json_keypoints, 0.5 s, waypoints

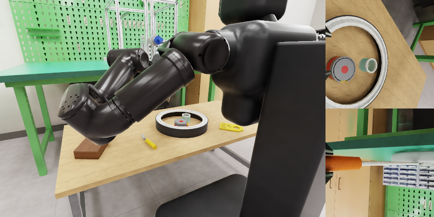R 537 -493 67, 93 -36 -5, 6 2 100, 22. L 364 138 -104, 48 -62 -62, -79 -61 0, 43. Camera -348 493 120, 85 -42 -33, -44 -90 0
{"right": {"points": [425.5, -449.6, 73.2, 536.0, -493.2, 46.1, 538.5, -492.5, 88.0]}, "left": {"points": [305.8, 212.9, -29.8, 338.9, 118.9, -103.8, 388.6, 157.6, -103.8]}}

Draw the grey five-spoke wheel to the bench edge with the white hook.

{"right": {"points": [365.9, -458.5, 73.9, 477.7, -500.1, 54.9, 479.1, -499.7, 83.3]}, "left": {"points": [305.9, 213.0, -29.9, 339.3, 119.4, -103.9, 388.1, 157.2, -103.9]}}
